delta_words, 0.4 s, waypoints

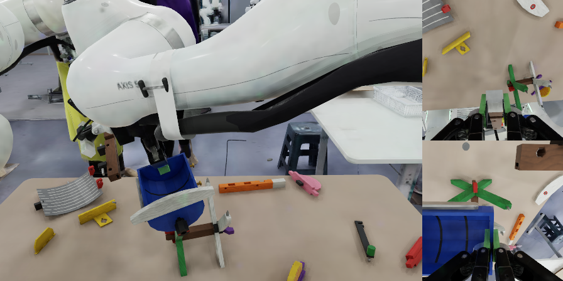R -104 323 550, 17 95 28, -30 -22 93, 5. L -269 304 733, 29 92 -25, 94 -22 27, 23. Camera 567, -1 44 90, 100 2 0

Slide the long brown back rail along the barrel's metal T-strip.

R up 1 tipaway 0 close 5 L right 24 up 14 near 6 tipaway 1 close 23
